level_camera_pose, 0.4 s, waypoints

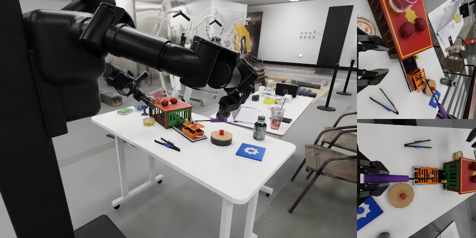R 202 363 954, -23 87 44, 87 -1 50, 20. L -152 380 1209, 72 68 11, 15 0 -99, 42. Camera 542, 0 36 93, 100 0 0
R550591489477587544587499550020 L462595552572568511515500401042

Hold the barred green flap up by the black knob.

R550594489476587543587499550000 L462595553572568511515500401042
